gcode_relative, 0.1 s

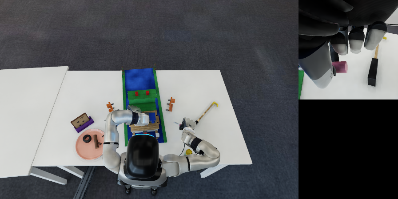R 283 -222 98, 11 26 -96, -92 39 0, 14, tips -10 -84 122, -12 -111 122, -1 -83 78, 13 -85 73, 29 -88 66. L 316 70 115, -2 6 -100, 99 16 -1, 15, tips 22 77 131, 19 104 130, 19 80 82, 32 83 74, 44 86 63. Camera -161 -29 1119, 51 1 -86, 5 -100 2

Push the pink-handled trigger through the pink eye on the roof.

T1 G91 G1 X10.6 Y19.3 Z8.8 A0.2 B-0.2 C4.1 S0.0
T2 G91 G1 X0.0 Y0.0 Z0.0 A0.0 B0.0 C0.0 S0.0
